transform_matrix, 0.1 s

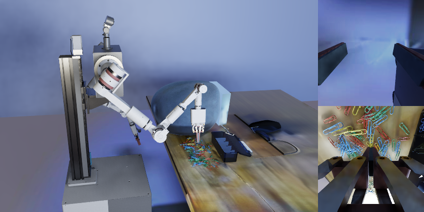R 549 -354 50, 0 -14 -99, 99 -15 2, 0. L 284 432 -336, 30 0 -95, 1 -100 0, 78. Base. Camera 27 -1959 873, 17 92 -34, 98 -18 0
right matrix: 0.150 0.989 -0.003 0.549 0.979 -0.149 -0.137 -0.354 -0.135 0.017 -0.991 0.050; gripper: 0.000
left matrix: 0.953 0.006 0.303 0.284 0.005 -1.000 0.002 0.432 0.303 0.000 -0.953 -0.336; gripper: 0.078
base: 0.000 0.000 0.000

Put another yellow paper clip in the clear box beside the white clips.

right matrix: 0.180 0.984 -0.006 0.560 0.975 -0.179 -0.128 -0.356 -0.127 0.017 -0.992 0.053
